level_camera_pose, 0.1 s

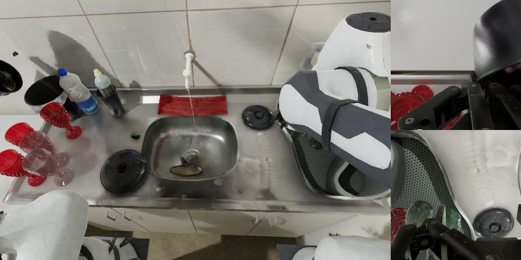R 263 533 340, 3 100 8, -96 0 29, 88. L -779 522 561, -33 94 2, 2 -1 100, 8. Camera 914, -5 83 55, 100 7 0
R566633335503600508404500529088 L305630390467594502502499600008

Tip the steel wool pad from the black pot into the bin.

L303630392463593503506499600000
